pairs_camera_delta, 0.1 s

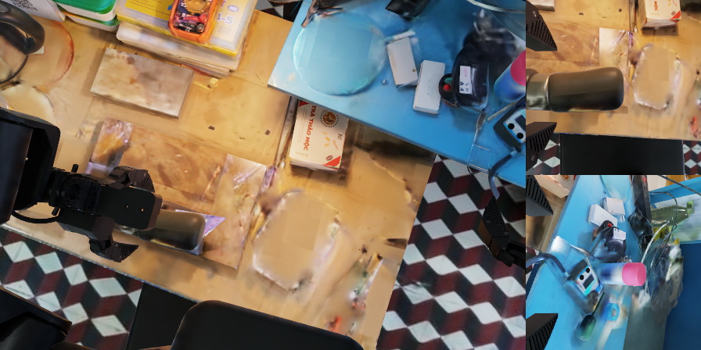R 394 27 883, -1 -71 70, 100 -4 -2, 108. L -194 66 929, 24 17 96, -26 96 -10, 84. Camera 1169, 0 -18 -98

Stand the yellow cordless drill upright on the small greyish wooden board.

L: position x=+7 y=+7 z=+6 rotation rx=+1.4 ry=-3.0 rz=+1.2 grip=+1
